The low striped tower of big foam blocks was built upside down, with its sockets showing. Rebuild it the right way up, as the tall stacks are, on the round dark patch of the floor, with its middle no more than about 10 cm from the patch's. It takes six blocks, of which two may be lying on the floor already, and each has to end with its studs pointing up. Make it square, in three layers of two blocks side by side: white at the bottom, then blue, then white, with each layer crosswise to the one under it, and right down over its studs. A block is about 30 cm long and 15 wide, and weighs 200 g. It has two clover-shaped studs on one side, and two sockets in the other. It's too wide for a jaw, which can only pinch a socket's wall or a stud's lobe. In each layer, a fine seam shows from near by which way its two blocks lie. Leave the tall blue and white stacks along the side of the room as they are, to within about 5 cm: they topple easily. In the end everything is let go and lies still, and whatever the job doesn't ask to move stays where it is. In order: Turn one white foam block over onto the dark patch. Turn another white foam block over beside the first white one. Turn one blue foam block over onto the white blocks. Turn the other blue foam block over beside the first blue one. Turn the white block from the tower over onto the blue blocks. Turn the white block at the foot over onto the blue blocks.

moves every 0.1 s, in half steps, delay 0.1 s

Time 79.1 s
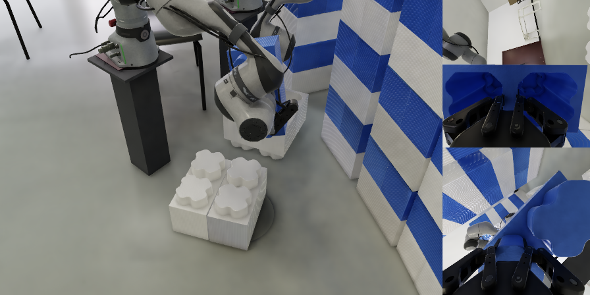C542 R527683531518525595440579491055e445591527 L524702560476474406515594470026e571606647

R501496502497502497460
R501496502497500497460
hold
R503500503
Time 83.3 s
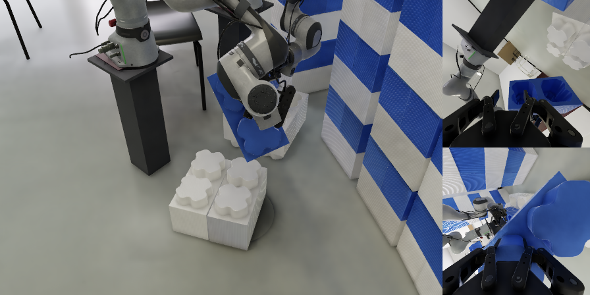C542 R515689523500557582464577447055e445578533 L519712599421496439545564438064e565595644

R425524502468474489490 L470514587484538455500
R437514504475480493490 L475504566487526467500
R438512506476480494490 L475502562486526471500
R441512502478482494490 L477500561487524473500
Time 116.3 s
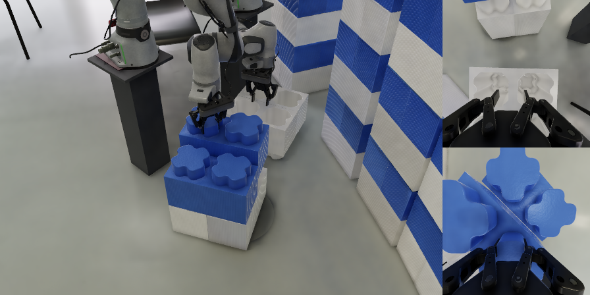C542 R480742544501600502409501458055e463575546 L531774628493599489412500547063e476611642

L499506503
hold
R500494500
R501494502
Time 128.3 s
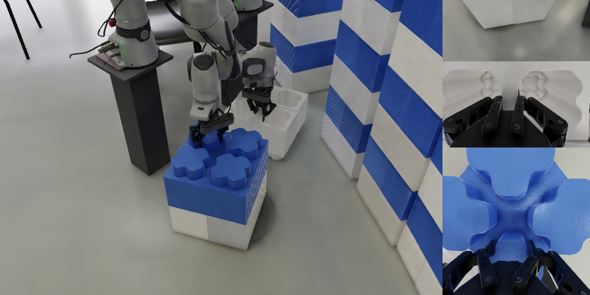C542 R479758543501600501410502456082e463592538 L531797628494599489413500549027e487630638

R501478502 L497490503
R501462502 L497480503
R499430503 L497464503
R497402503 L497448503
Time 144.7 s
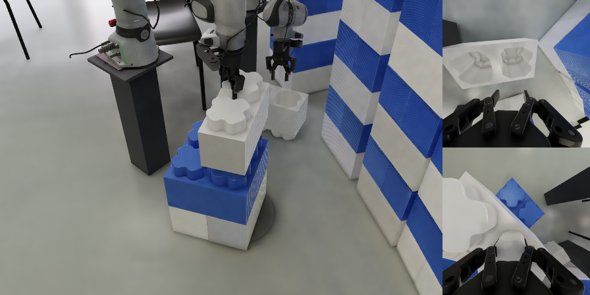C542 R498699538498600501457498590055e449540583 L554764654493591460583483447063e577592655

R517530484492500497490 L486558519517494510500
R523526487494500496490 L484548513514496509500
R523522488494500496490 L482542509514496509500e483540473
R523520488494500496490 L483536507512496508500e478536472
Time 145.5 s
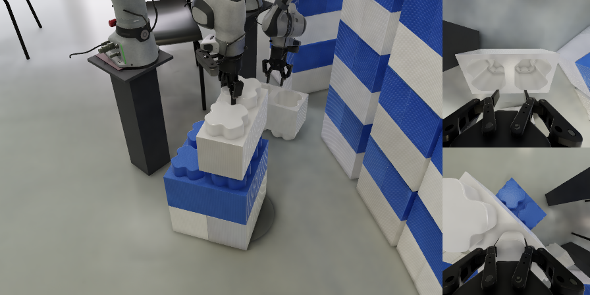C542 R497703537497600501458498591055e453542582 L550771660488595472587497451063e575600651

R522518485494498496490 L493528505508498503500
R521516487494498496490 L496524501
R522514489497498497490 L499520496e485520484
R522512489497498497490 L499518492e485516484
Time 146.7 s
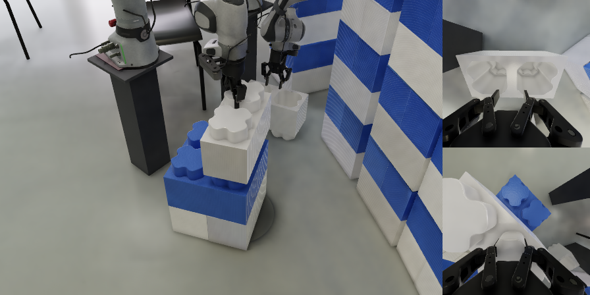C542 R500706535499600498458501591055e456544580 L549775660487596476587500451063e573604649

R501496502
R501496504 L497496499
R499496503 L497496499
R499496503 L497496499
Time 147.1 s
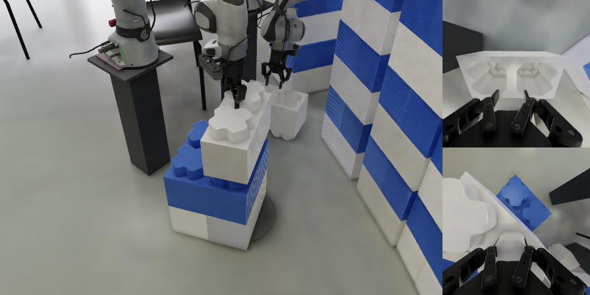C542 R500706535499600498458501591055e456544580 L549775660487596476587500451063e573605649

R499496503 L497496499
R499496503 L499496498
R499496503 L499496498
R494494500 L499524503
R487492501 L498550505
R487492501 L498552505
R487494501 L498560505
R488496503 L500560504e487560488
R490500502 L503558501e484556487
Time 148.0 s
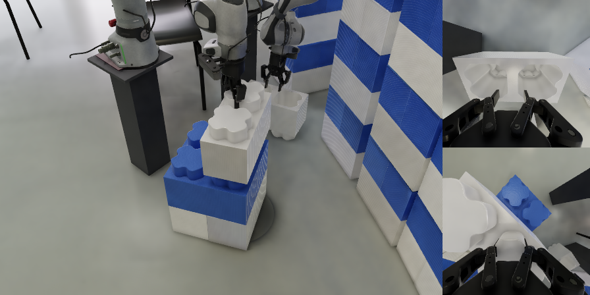C542 R500705535500600498458501591055e456544580 L548781661486596476587501451063e573610648

R491502504 L504556499
R493508503 L504550499
R494512502 L503544497
R496518501 L503538497
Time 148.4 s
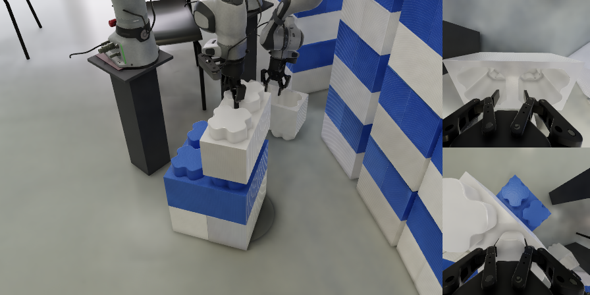C542 R499705535500600498458501591055e456544580 L548786661486596476588501452063e572615648

R496524500 L504532499
R494528500 L504524499
R493532499 L502518499e479516485
R495530498 L502514499e478514483
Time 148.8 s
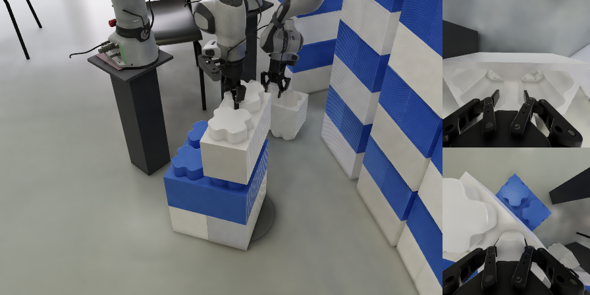C542 R499707536500600499458501591055e457545579 L549789661486596476588501452063e572618647

R497530497 L502512499
R499530496 L501512497
R500528496 L500510500
R502524495 L500508500
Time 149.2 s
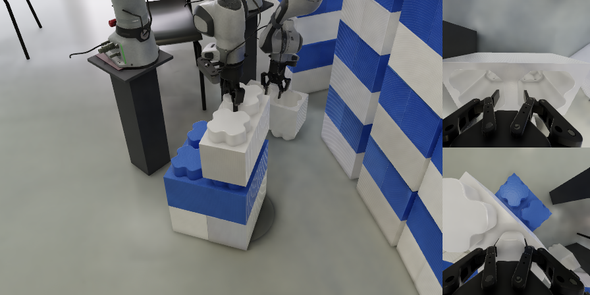C542 R499710536500600498458501591055e458546578 L549790661486596476587500451063e570619646

R501518493 L501506502
R502514495
R502512495
R502512495
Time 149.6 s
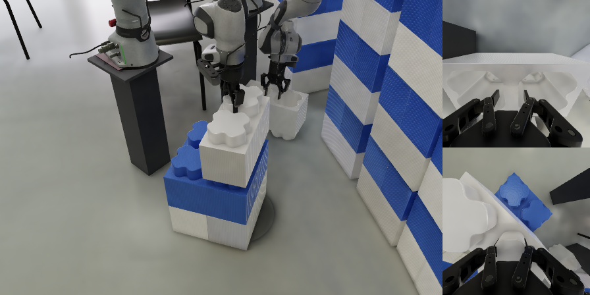C542 R499711536500600498458501591055e459547577 L549791661486596475587500451063e569620646

R500512496
R501510497
R499506498
hold
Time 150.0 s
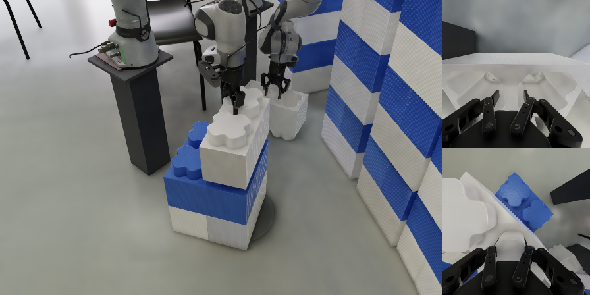C542 R499712535500600498458501591055e460548577 L549791661486596475587500451063e569620646

hold
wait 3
R500514500498500501490 L499520498
R500530500 L499544498
R501544502 L499550498
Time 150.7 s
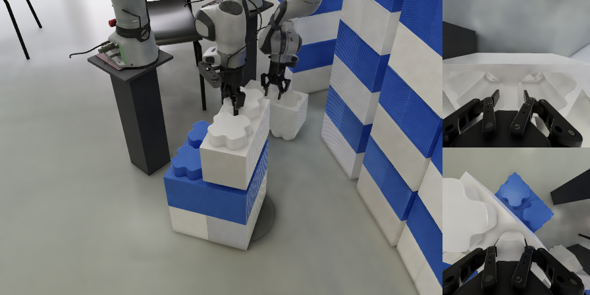C542 R499713535500600498458502591055e461550576 L549792661487596475587499451063e569621646

R500554500 L496550501
R499546498 L495534504
R501536497 L496518501
R503520497500500500527 L498508501500502500460
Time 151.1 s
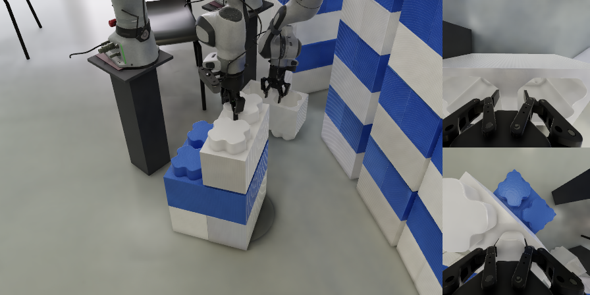C542 R498719536499600497458502591055e465553574 L549797661487596475587499451063e569625646

R503510497500500500527 L499504498500502500460e491504495
R504504499500500500527 L497504499500502500460
R500504500500500500520 L497504499500502500460
R499504503501500502511 L498504501500502500461
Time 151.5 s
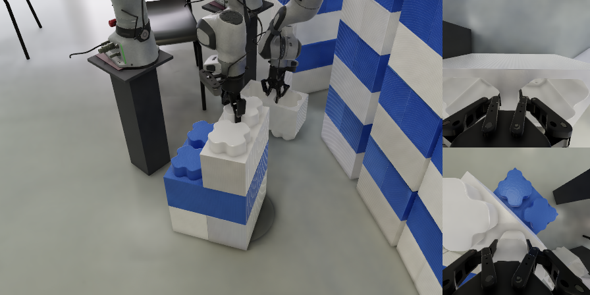C542 R499720535500600497458503591079e466554573 L549797661487596475587499451029e568626646

R495506504 L498504501500502500470
R495506504 L498504501500502500472
R497506503 L498504501500502500472
R497504503 L498502501501502502472
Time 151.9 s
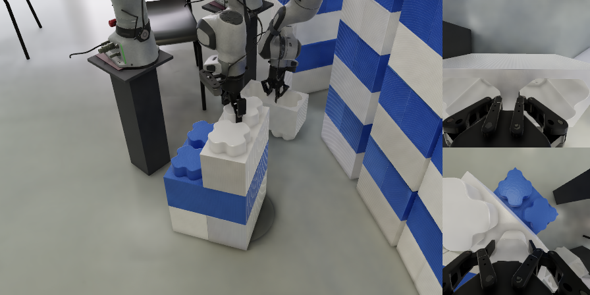C542 R499720535499600497458502591082e466554573 L549797661487596475587499451027e568626646

hold
hold
hold
hold
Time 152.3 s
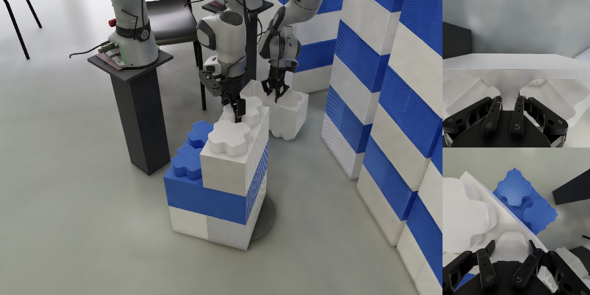C542 R499721535499600497458502591082e466555573 L549797661486596475587500451027e567626645

R500482500 L497492499
R500466500 L497482499
R497454499 L497476499
R499446503 L498470501
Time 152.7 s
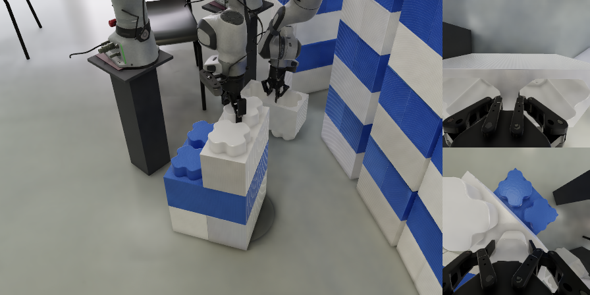C542 R499719535499600497457502590082e466554574 L549797661486596475587500450027e567626645

R496446506 L500466500
R492450507 L500462500e496464491
R489454511 L500460500e496462491
R487458512 L500458500
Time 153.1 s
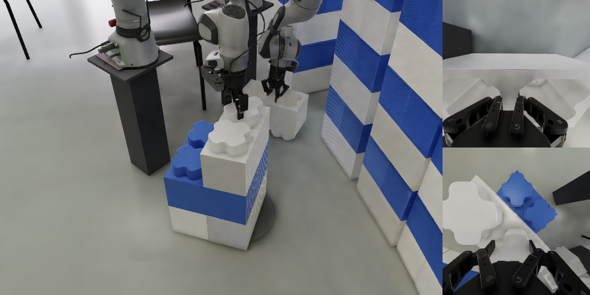C542 R501715534499600497457502590082e464551577 L549797661486596475587500450027e567625645

R486462512 L502458499
R485462510 L504458500
R485466510 L505460502
R485472510 L505462502
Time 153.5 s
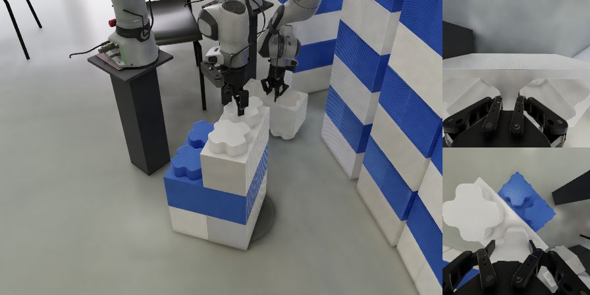C542 R501711534499600497457502590082e462549579 L548795661485596476586501450027e567624645

R485478510 L505464502
R485482510 L505466502
R484484509 L507468501
R488486507 L507468501
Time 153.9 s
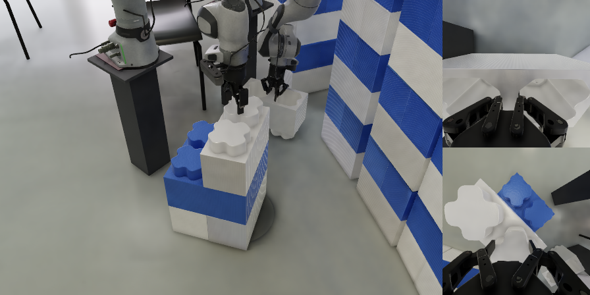C542 R500710534499600497457502590082e461548580 L548794661485596476586501450027e567623644

R491488506 L507472501
R497492503 L504478500
L502488499
hold
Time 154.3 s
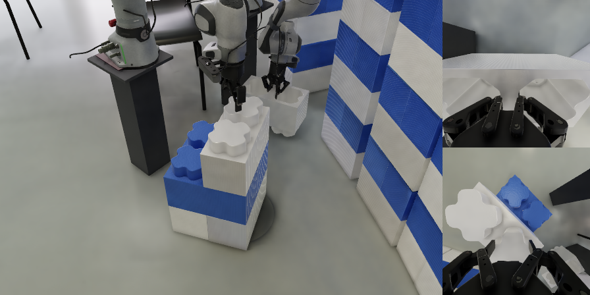C542 R499708535499600498458502591082e458546580 L549791661485596476587501450027e567620644

R502504499
R501504497 L501506502
R501504497 L501506502
R501504497 L501506502
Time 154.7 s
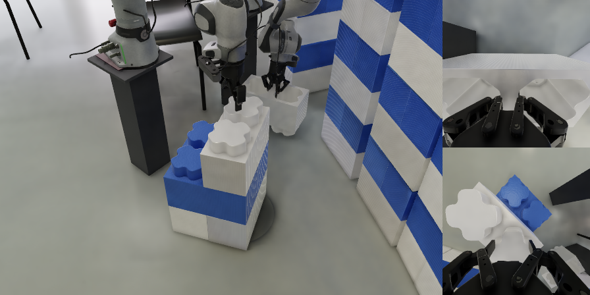C542 R499708536499600498458502591082e458546580 L549790661486596475587500450027e567619644

R501504497 L501506502
R501504497 L501506502
R501504497 L501506502
R501504497 L501506502
R501504497 L500506500
R501504497 L500506500
R501504497 L500506500
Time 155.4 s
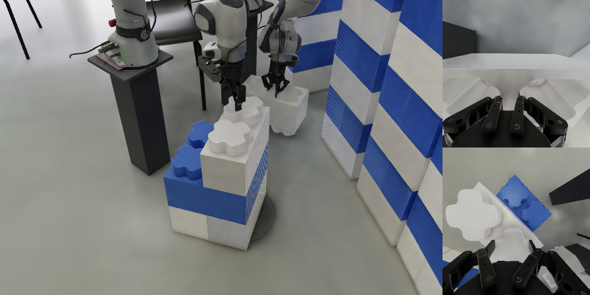C542 R499708536499600498458502591082e458546580 L549790661486596475587500451027e567619644

R501504497 L502504499
R503502497 L501504497
R503502497
R503500497
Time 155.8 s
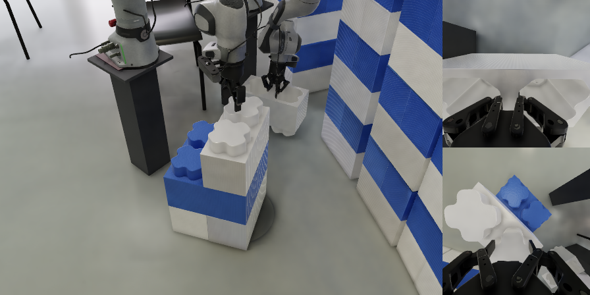C542 R499708535498600498458501591082e459546580 L549791661486596475587500451027e567619644

hold
hold
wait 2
R501466504504492490500 L499470477485508495490
R503432507509484479500 L498442451471514492490
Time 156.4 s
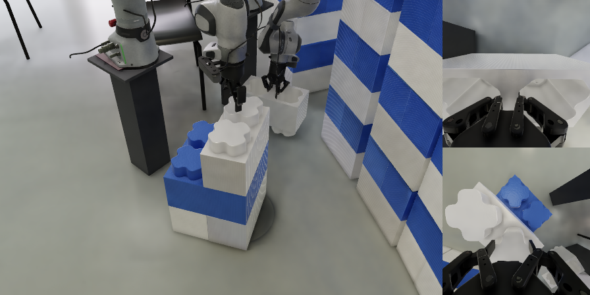C542 R499708535499600498457502590082e457545580 L549791660486596474587499450027e567618644

R501398514512476471500 L494406431458520491490
R496372523514474466500 L493376423453522491490
R488360535516472465500 L490350420451524490490
R486358545518470465500 L487336419449526492490
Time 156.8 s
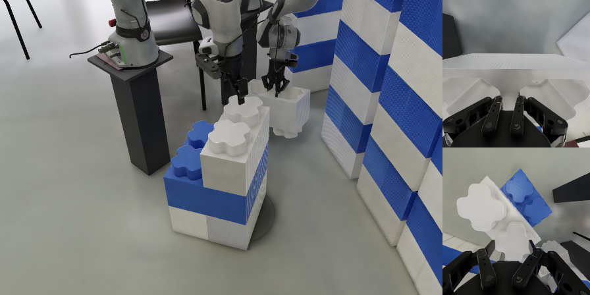C542 R501699535510599503449502586082e448540580 L548783651488590458582485444027e567613644

R484394541513476473500 L487368445464520495490
R484402545511476474500 L484362448464520495490
R483406550510474472500 L481354443459520495490
R483400554513472469500 L476336434450524494490
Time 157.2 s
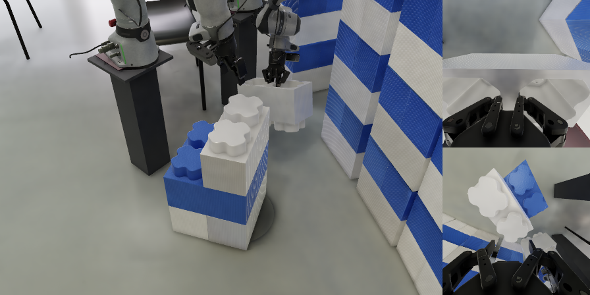C542 R501683539523597513440504580082e432533587 L547767641486581443574471440027e567600645

R483394554514472466500 L475322432448524493490
R481418540510480472500 L482358455461516494490
R481420540510480472500 L480354456461516494490
R482422546511478470500 L474346452457520494490
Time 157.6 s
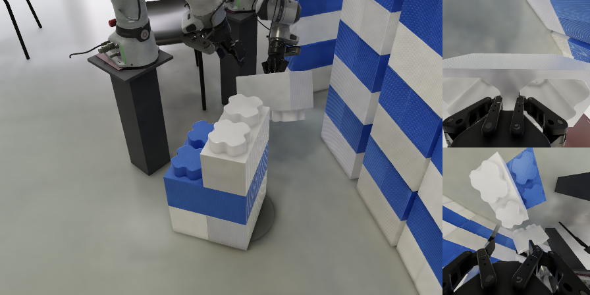C542 R501671544533592523431507572082e421531594 L544749632482568429567455440027e567589648

R484426545511478470500 L472346453455522494490
R486432540510480470500 L475350458459520495490
R487438538509482473500 L477358464461518494490
R489454530506486478500 L481386475471512497490
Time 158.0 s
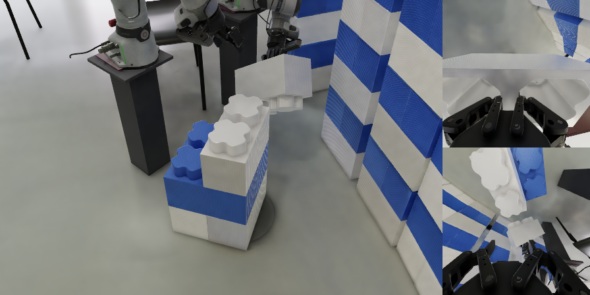C542 R500662549540586532425511565082e413530598 L540733625477554419559442444027e567580652

R490456530506486478500 L480390478471512497490
R491458532508486477500 L476386477468514496490
R491454532509484475500 L474378474464516495490
R493464525507488480500 L482398481471512499490
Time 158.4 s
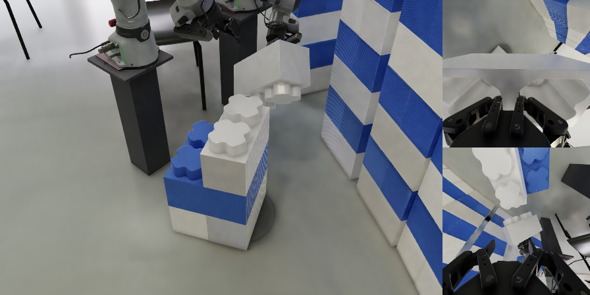C542 R499656553545580540420516558082e408530601 L537719620472542414553432449027e566573655

R494462524506488478500 L480396482469512497490
R495460526508486477500 L477388481466514496490
R496458527509484475500 L473382481464516495490
R497456525510484472500 L471376481462518496490e503446551
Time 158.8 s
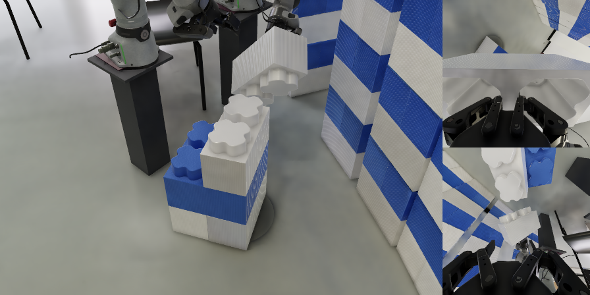C542 R498652557548574547418520553082e406530601 L534708616467531411548424456027e565568658

R501454523511482470500 L469372482459518495490e501448551
R502458521510484472500 L471378486462516496490
R504460520510482472500 L466378486459518495490
R504464520512482471500 L458376487457520494490
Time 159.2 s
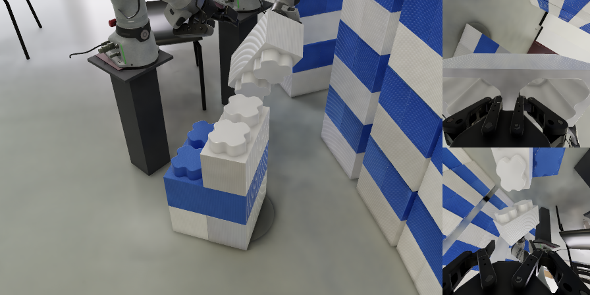C542 R497646561552565556416527547082e404531601 L530696614460518410542416465027e565564661

R507472517509484475500 L461390490462518496490
R508476514510482472500 L458388493457520496490
R509478516512478471500 L455384496455522494490
R511484511510484477500 L465402499462518496490
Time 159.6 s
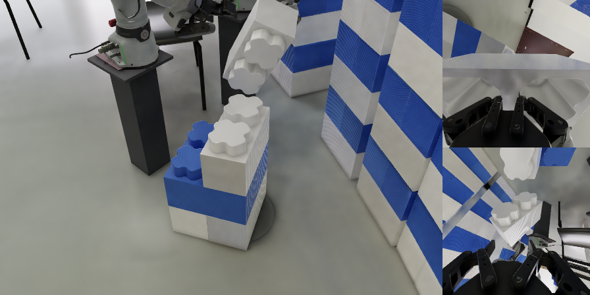C542 R496642564553555564415535540082e405530598 L524683612452503412536409478027e564562663

R512486508512482476500 L464404502460518497490
R513488510513480473500 L460404503457520496490
R512490508510484477500 L467418503462518498490
R512494504510484477500 L468424506462518498490
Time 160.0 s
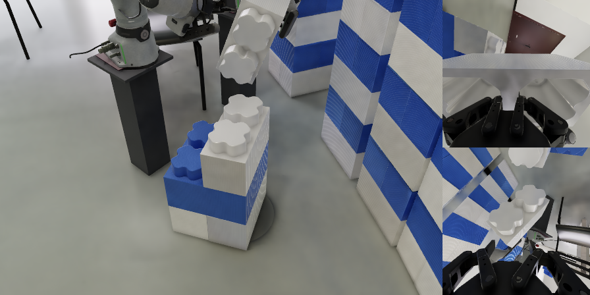C542 R497640566552547571416541535082e409530594 L520675612446492416532406489027e564561663

R512494504510484477500 L469430508462518498490
R512492504511484478500 L470434510462518498490
R513496499508488482500 L476446510470516501490
R513498499507490484500 L478454511473514502490
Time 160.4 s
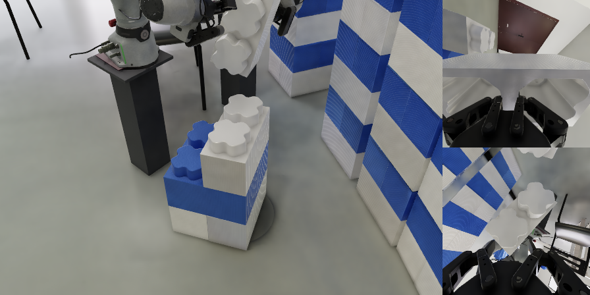C542 R497639568550539577417547530082e415531589 L515668612440482422528404501027e564562663

R513496499507492484500 L479458513475512502490
R513496499507492484500 L480460515475512503490
R511496500507492484500 L483462516477512503490
R511496500506494487500 L483462516477512503490
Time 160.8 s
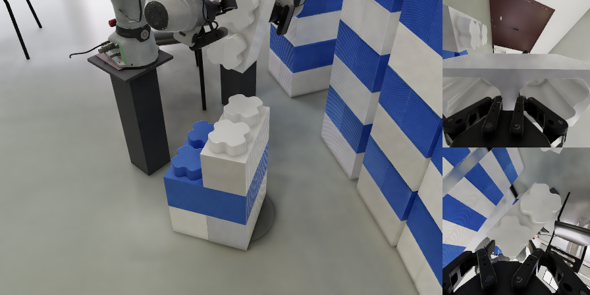C542 R497639568548533581419552527082e420532585 L512665613435476427526404508027e564563662

R511496500506494487500 L484462515477512503490
R513496499506494487500 L486464512480510504490e518510508
R512494497504496490500 L489468511483508505490e519508510
R511496496503500492500 L494470511487506505490
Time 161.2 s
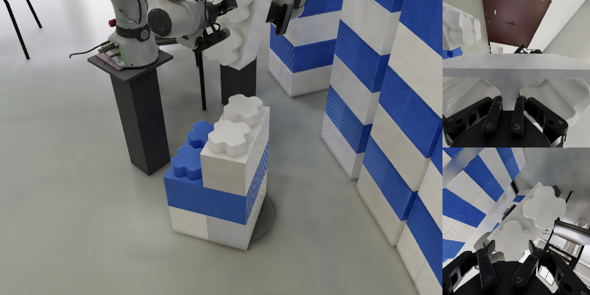C542 R497639569546530584420554525082e423532583 L510664614433473431525404514027e565564662

R511496496501500493500 L498474512490506506490
R510494498502502495500 L500474511491506506490
R510492498502502495500 L500474511491506506490
R508494499 L499474509491506506490
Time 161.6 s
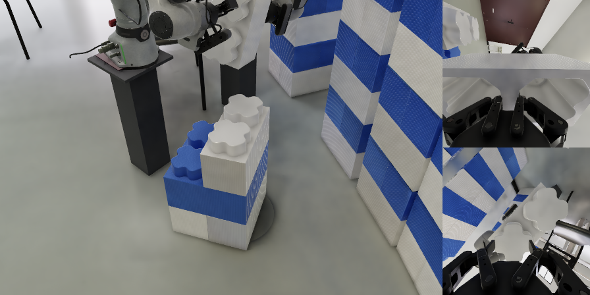C542 R498639569546528584420555525082e425533582 L510663614432472432525404515027e566564662

R504498499 L501476508493504505490
L501484504495502504490
L501490502
L500496500
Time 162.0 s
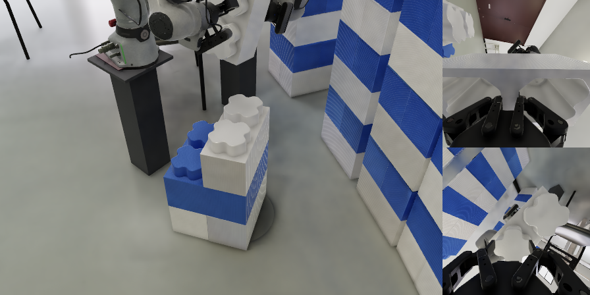C542 R498639568547528584421556526082e425533582 L510661615432469434527405517027e567564663

hold
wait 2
R515502516
R530506531497502499500
R537514550
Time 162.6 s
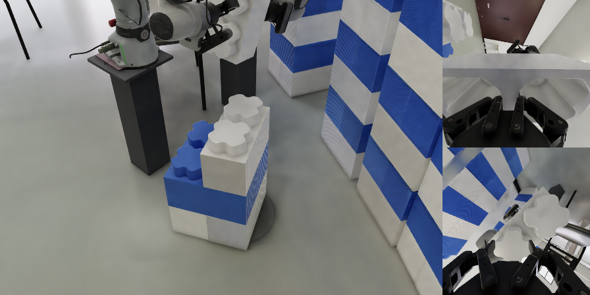C542 R500638569548527584422556526082e425533582 L510660615432468434528405518027e567564663

R539524564
R525524552
R520524550494502502500
R517520543494504502500
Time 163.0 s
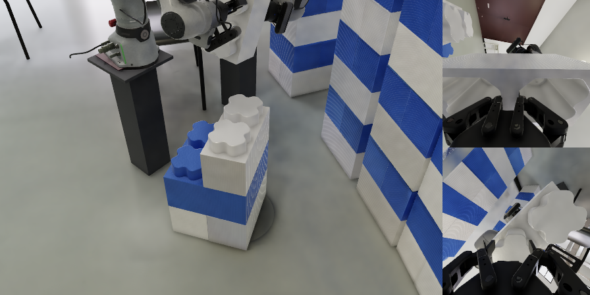C542 R505640576547526585422556526082e427533583 L510660615432468434528405518027e567564663

R516520541494504502500
R512516536494504500500
R509514533494504500500
R507514527494504500500
